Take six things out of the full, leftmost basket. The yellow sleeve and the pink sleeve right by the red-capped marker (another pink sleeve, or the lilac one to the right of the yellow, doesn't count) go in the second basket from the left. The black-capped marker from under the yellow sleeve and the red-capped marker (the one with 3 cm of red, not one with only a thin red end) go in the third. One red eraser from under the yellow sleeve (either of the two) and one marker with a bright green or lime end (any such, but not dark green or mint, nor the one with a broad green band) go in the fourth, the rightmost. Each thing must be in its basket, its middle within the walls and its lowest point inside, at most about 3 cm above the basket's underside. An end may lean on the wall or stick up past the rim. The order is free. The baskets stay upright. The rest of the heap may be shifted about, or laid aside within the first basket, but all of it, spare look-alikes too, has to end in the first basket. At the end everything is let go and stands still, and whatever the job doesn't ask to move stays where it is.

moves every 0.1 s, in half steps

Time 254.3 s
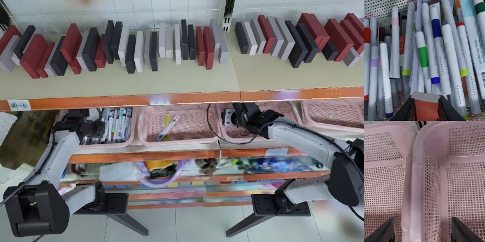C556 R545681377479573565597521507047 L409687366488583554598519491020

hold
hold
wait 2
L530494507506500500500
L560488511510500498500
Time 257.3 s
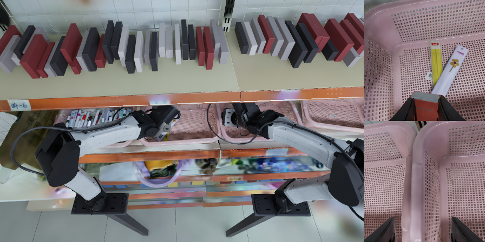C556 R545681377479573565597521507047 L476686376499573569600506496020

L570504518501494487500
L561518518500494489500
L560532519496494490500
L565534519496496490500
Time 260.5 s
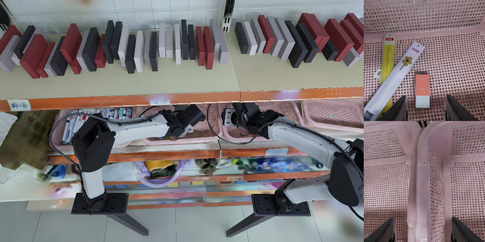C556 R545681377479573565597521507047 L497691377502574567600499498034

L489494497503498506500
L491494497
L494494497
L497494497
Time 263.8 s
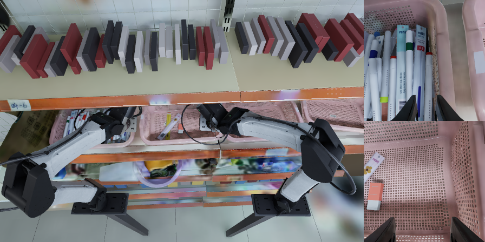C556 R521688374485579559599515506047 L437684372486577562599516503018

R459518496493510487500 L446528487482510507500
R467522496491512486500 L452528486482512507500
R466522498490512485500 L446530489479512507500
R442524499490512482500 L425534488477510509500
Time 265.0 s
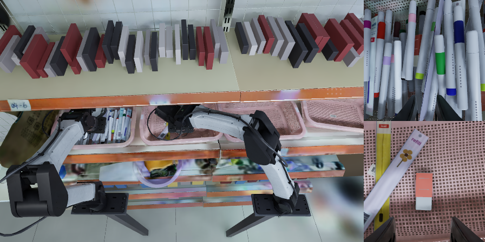C556 R495698374498588548600503500047 L404690369474585546596528502018

R510538507486504489500 L456532502483510500500
R516532504487504490500 L476522507490512499500
R518522501491504492500 L487518516494512497500
R516512501493504493500 L493520521496510496500
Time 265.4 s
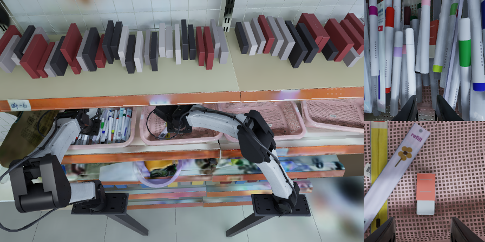C556 R495702375499590544600501499047 L398693368473588540595530499018

R514508500494502494500 L495524523494508494500
R514508500496502493500 L495520526497506494500
R516510501496504493500 L496516527500506494500
R516510501496504493500 L496514527500506494500
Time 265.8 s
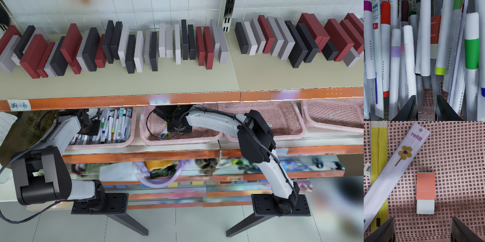C556 R495701375499590544600501499047 L397696369473589537596529498018

R513508501497502494500 L495514526500506494500
R511506500 L496512524500506494500
R507504498 L499510521501504496500
L503506520501504496500
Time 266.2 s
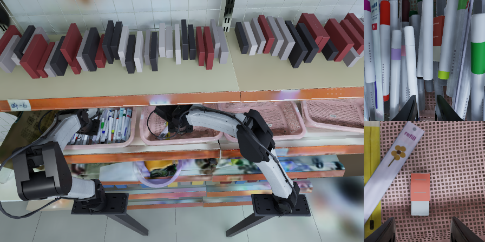C556 R496702376501591543600499498047 L395698370474590535596529498018

L503504520503506494500
L504504518503506494500
L506504517503506494500
L504504516503504494500
L503504514501504496500
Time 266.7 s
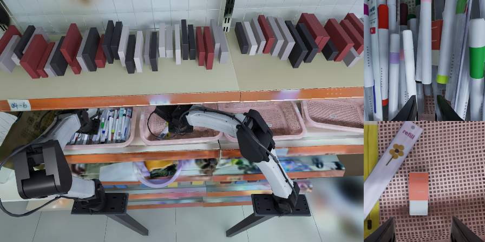C556 R497703375502591542600499498047 L396698371475590536596528497018

L502502510
R499496501 L502500507
R499496501
R499496501
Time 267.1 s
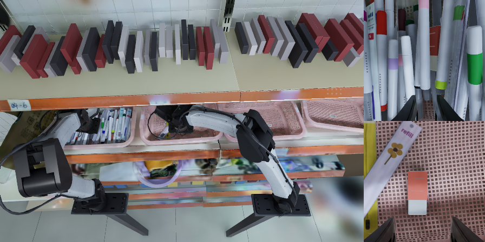C556 R497703375502591542600498498047 L396698372476590537596527496018

R499496501
R499496501
R493516510500502500500 L494508497501500493500
R488534519 L487514496503500486500
R486552528 L484528502501500484500
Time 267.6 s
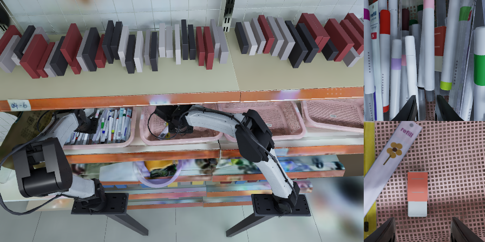C556 R497705376503591542600498498047 L394698372479590538597524498018

R488564536 L490540507500504486500
R491552533 L500552511500506489500
R489538528 L500554514501506493500
R488520519 L502550510
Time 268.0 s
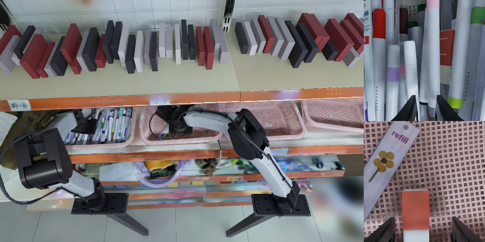C556 R497713380504591542600498496047 L392705375484591538598519497018

R489514509 L502544507
R492514503 L503528503
R493512502 L504520496
R496512501 L503516491
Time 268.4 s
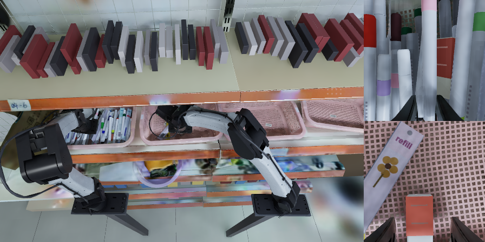C556 R496713381503590542600499496047 L392707377485590540598518496018

R496514501 L503516489
R496512501 L503516489
R494506500 L503516486
R494498500 L503516486494498500482
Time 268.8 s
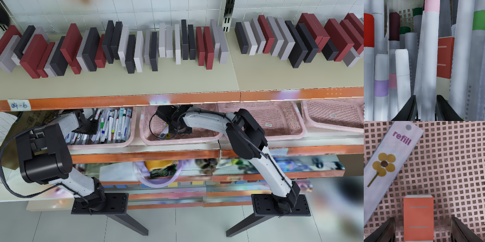C556 R496715381504591542600497497047 L392708377485590540598518496018

R494496500 L501510490494498500482
R496496501 L500506494497498500489
R496496501 L500506494497500500489
R499498501 L500506494497500500489
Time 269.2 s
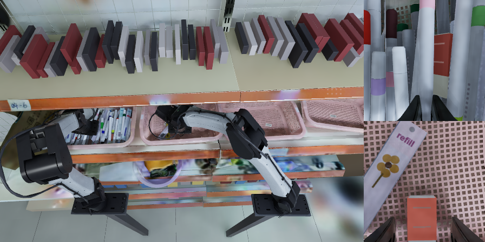C556 R495714381503591542600498497047 L392708376485591540598518496011

R500500500500502500460 L500504494
R501502499500502500460 L500506494
R501502499500502500473 L500506494
R503500500500502500482 L501504496
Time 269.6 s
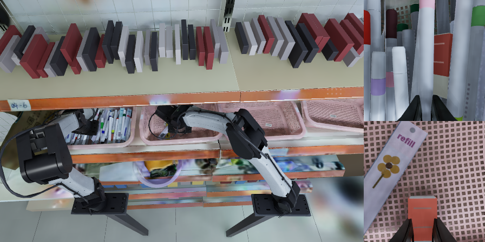C556 R495714381503591542600498497018 L392708376485591540598518496011

R503500500500502500483 L501504496
R501500499500502500483 L500504494
L500504494
L501504496
L503486491
L505466486
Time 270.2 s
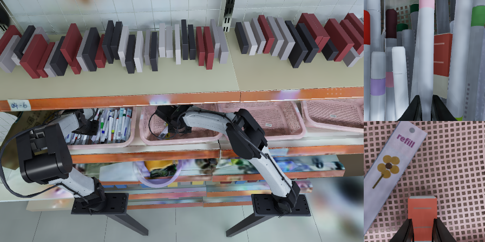C556 R495714381503591542600499496018 L392708376485591540598518495011

R501482496 L524440476503500500490
R501464490 L539410468511502500490
R511432480506500500490 L568390474524502498490
R519404471510500501490 L589390478530504495490
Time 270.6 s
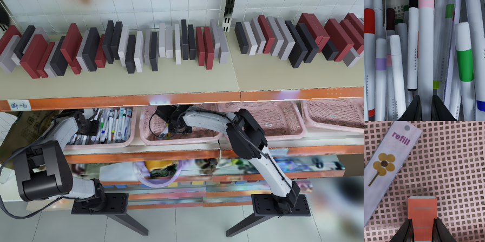C556 R497713380504591541600497495018 L399698371485589543598519494011

R529386467517498503490 L583416481525502494490
R534380468524498504490 L559442485518496493490
R534398477524498504490 L537458491514494494490
R530422484523500503490 L528464497513494496490
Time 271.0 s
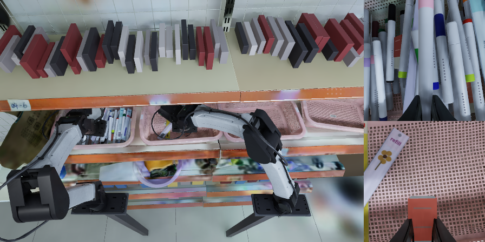C556 R501699375503588547600499496018 L409691368488587548598518493011

R521446493518500501490 L521464501513494496490
R517452494517500503490 L513466504513496496490
R514452494517500503490 L506468508513496496490
R514448494516500504490 L504468510514498497490
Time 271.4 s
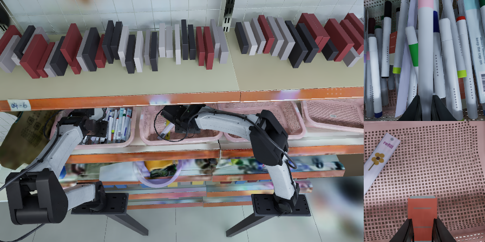C556 R504697374504586551600498496018 L410691367488587548598517494011

R511446494517500505490 L504468513514498497490
R511448494514500505490 L504468513514498497490
R511452494514500505490 L504472513513498498490
R511454494514498505490 L504478513510500498490
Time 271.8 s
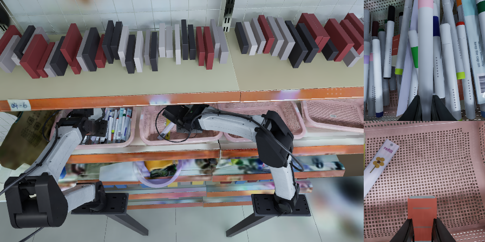C556 R506694373504584554600499496017 L410689367488585551598517496011

R511458494513498504490 L503484511507500498490
R507460496513498504490 L500486511
R501464499511498503490 L500486511
R501468499509498503490 L502488510
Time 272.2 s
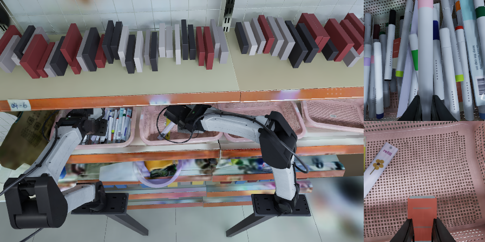C556 R507692373503583556600499495017 L410688367488585552599517496011

R503470497509498503490 L502494507
R503470497509498503490
R501474499509498503490
R500480500
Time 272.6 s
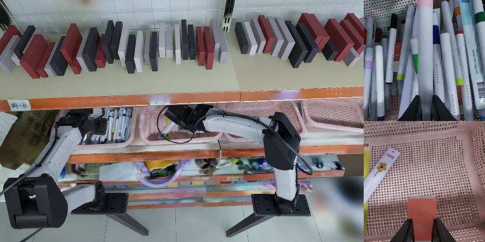C556 R507689373502581559600501496017 L410687368488584553599517496011

R500492500
hold
R501506499
R500504500
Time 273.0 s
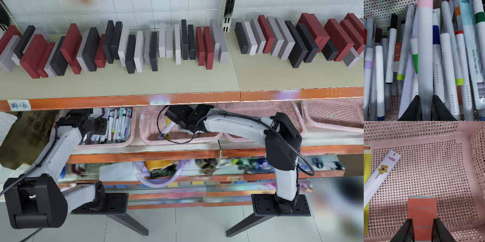C556 R507688373502580559600501496017 L410687368488584553599517496011

hold
hold
hold
R527498504501500504490 L523516505497496494490
R555492509503500508490 L544530512494492489490
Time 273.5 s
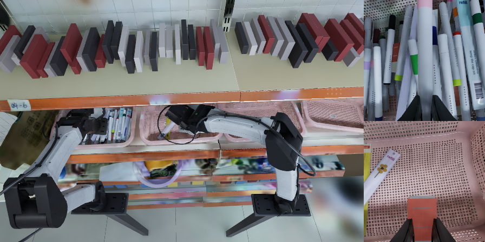C556 R509689372502580560600500497017 L413687369489584553599515496011

R579486516504502513490 L557546519490488485490
R581472526509502520490 L551556519487484485490
R574470530510500524490 L544554521489480486490
R540482519507496518490 L526534517494484492490
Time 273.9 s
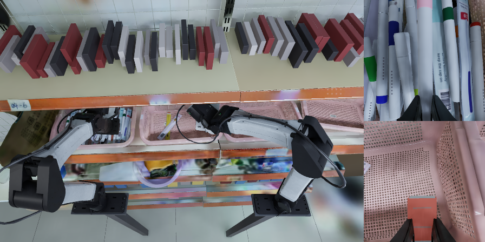C556 R525686374499578563600506494017 L423696371495589546600507498011

R536486518504494516490 L514528517496486496490
R541488521504494516490 L507528515496488499490
R564492518503496514490 L507538515492492500490
R545488516504496513490 L504532510493494502490
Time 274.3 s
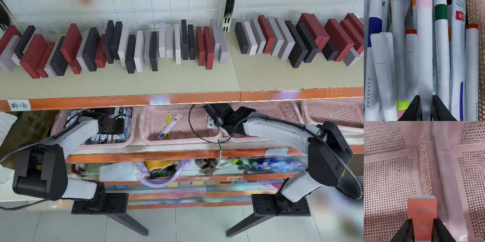C556 R536685376496576565599510493017 L425701373495590543600505502011

R541486518504496513490 L499516507497496503490
R545490516504494510490 L496504504
R565494516503494508490 L494502503
R547492515502496507490 L493502499
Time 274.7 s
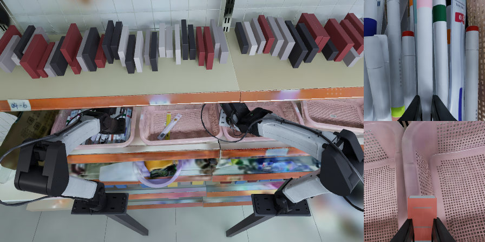C556 R547684378496575566599513492017 L426702374495590543600504503011

R541490515503494506490 L493504499497496503514
R544494515500492503490 L494504497497498503514
R567498515500494500490 L496504499497498503511
R550496512 L497504497
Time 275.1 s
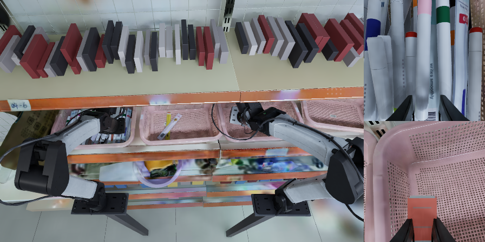C556 R555683380497574567599512492017 L425702374494590543600505504024

R545496511501494501490 L497504497
R547498512500492500490 L499502496
R567498515499494499490 L499502496
R548496514 L500502497
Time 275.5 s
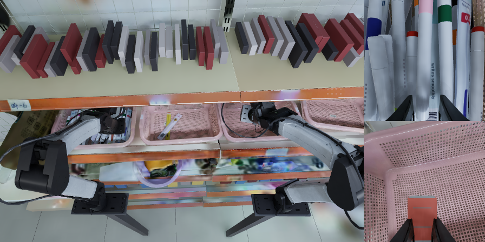C556 R569682382500574567599509489017 L425702374493590543600506504024

R544496512501492499490 L500484492501500499500
R550500509501490499490 L501466487504500499500
R567500512500492497490 L501448482507500498500
R548496514 L501454487508502500500
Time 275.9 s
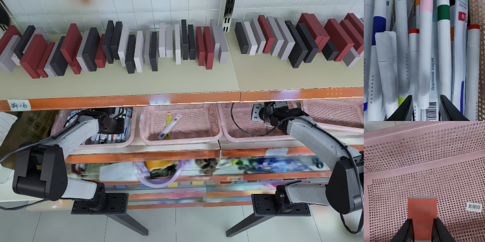C556 R580682383504575566599506488017 L425698372493590544600506504024

R541494515503492500490 L480460486506502500500
R545494516503490500490 L459472482501504501500
R568494519504494499490 L446468478500508500500
R548494516504494501490 L462472485501510499500
